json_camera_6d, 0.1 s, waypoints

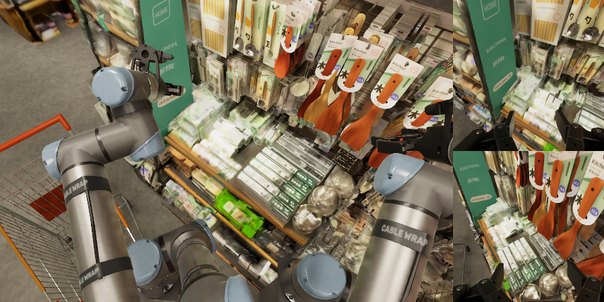R 397 -37 640, -24 -18 95, 95 -22 20, 88. L -182 -192 795, 12 -22 97, 99 14 -10, 61. Camera 1884, 1 -55 -84
{"right": {"position": [0.397, -0.037, 0.640], "rotation": [-0.179, -0.959, -0.221, 0.954, -0.225, 0.201], "gripper": 0.088}, "left": {"position": [-0.182, -0.192, 0.795], "rotation": [0.113, -0.966, -0.232, 0.986, 0.138, -0.096], "gripper": 0.061}}

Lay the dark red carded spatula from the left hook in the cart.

{"right": {"position": [0.407, -0.030, 0.623], "rotation": [-0.205, -0.939, -0.278, 0.935, -0.272, 0.228], "gripper": 0.088}, "left": {"position": [-0.166, -0.203, 0.802], "rotation": [0.115, -0.952, -0.284, 0.983, 0.150, -0.105], "gripper": 0.058}}
